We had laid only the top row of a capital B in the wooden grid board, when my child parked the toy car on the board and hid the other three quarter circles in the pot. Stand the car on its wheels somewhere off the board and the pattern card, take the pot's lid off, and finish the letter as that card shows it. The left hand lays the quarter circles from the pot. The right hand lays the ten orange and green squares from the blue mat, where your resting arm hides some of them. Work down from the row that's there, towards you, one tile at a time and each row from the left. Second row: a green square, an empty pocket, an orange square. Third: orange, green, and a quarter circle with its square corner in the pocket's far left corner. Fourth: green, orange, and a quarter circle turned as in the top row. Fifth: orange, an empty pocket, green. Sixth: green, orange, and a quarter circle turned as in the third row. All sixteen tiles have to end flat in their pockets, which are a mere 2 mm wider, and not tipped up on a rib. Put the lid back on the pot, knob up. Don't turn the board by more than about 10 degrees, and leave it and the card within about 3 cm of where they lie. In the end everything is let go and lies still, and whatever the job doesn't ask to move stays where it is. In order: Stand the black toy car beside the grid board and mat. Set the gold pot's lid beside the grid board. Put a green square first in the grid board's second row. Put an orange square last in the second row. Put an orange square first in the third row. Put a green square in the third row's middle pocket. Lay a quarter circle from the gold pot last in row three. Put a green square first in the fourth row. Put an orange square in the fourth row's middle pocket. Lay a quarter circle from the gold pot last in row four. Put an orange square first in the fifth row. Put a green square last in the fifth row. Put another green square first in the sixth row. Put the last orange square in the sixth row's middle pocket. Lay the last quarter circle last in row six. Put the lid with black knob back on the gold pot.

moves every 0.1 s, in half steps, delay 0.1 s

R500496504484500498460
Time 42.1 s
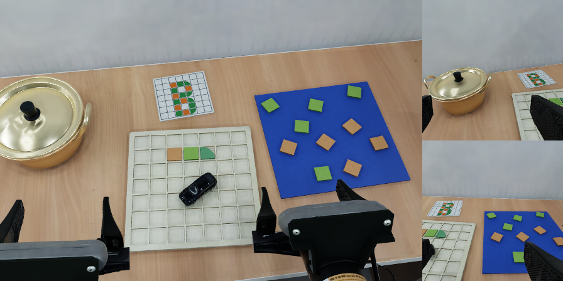C559 R530630309490534593599500511100 L453622300488522597599513509099

R497492510466498494460
R494488517456498497471
R493484523454498498490
R487490525455502509500
R479494524456506517500
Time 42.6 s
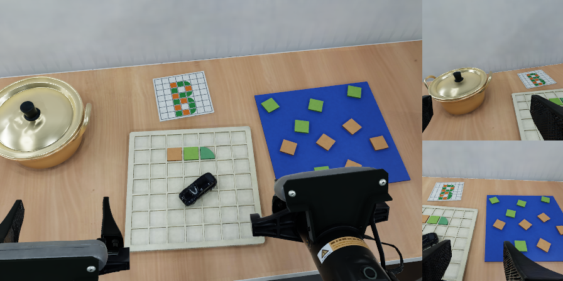C559 R529629311489557582599501512056 L453622300488522597599513509099

R473500523457512521500
R471502523459514521500
R471504525461518522500
R469506524461520520500
R465510524459524519500
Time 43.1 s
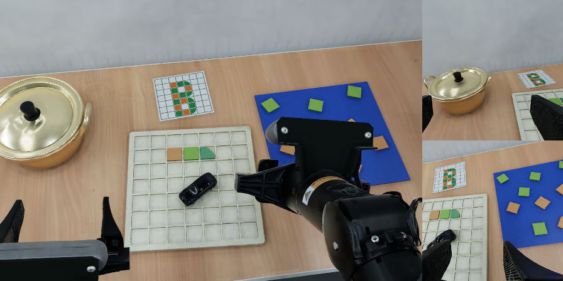C559 R523630316485577562598519500056 L453622300488522597599513509099

R463514524460526517500
R463516522460528513500
R461518520462528512500
R459522519463530508500
R460526517463530506500
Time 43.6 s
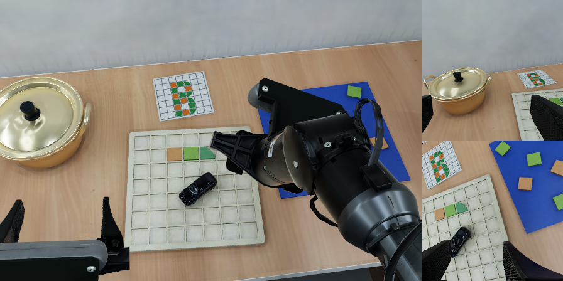C559 R515634320484591539593527475056 L453622300488522597599513509099

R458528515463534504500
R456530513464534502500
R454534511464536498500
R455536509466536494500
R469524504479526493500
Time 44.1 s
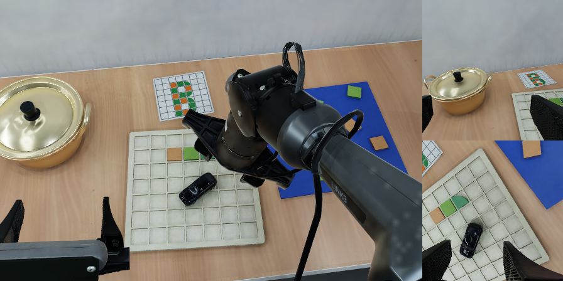C559 R504642323490598515582517445056 L453622300488522597599513509099

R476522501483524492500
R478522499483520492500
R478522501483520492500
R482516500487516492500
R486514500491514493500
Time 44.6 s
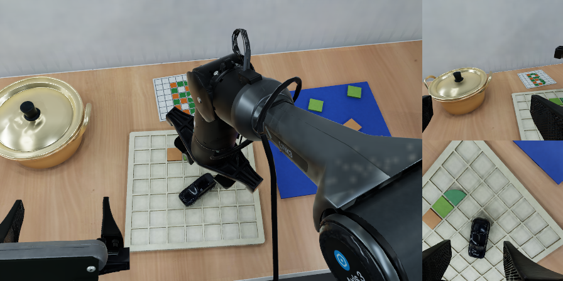C559 R498647323495600505573507432056 L453622300488522597599513509099

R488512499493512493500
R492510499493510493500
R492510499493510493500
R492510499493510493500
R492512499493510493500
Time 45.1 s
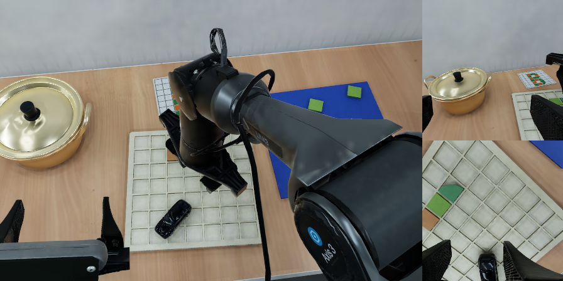C559 R495649323498600501568502427056 L453622300488522597599513509099

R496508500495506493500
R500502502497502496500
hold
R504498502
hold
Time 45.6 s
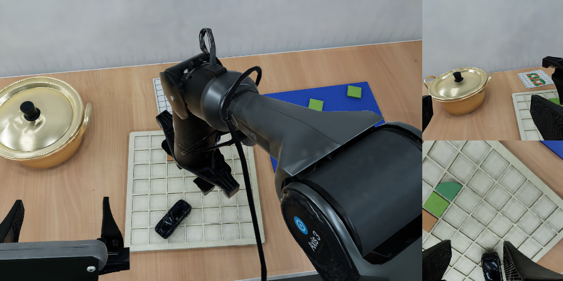C559 R494650323499600499565500424056 L453622300488522597599513509099

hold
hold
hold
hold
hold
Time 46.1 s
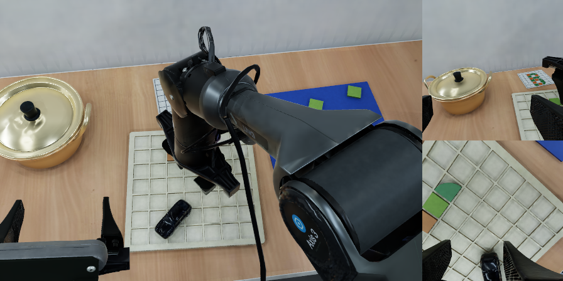C559 R494650323500600498566498425056 L453622300488522597599513509099

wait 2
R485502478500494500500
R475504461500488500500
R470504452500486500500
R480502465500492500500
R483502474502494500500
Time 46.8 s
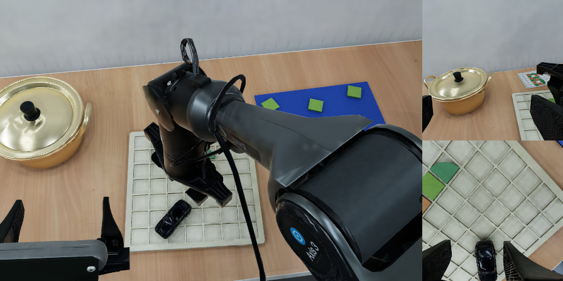C559 R490651317502600497571497429056 L453622300488522597599513509099

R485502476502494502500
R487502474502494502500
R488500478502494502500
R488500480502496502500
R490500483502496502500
